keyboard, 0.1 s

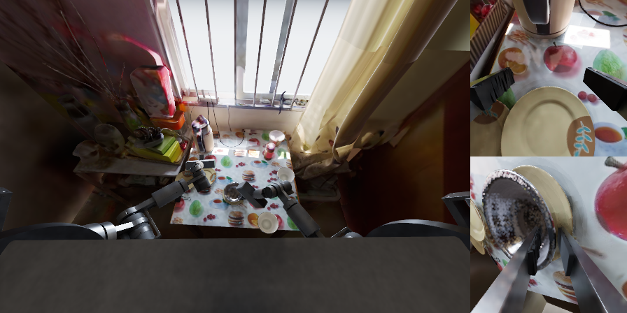R 41 939 380, -40 87 28, 71 49 -51, 20. L -208 895 608, -5 76 64, 100 0 8, 90. Base. Camera 976, 0 81 59, 100 0 0

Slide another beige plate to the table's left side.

R> d5 r10 s4 z2
